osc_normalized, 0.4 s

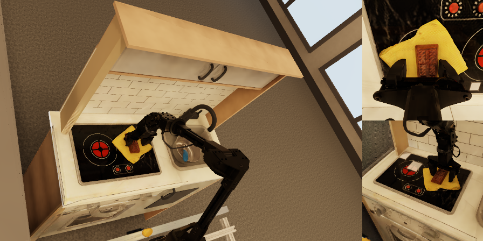R 351 -18 22, 5 1 -100, 3 100 1, 54. Camera 1 500 790, 37 -65 -67, -32 -76 56

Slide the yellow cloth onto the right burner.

[-0.121, -0.010, 0.321, -0.006, 0.010, 0.013, -0.95]
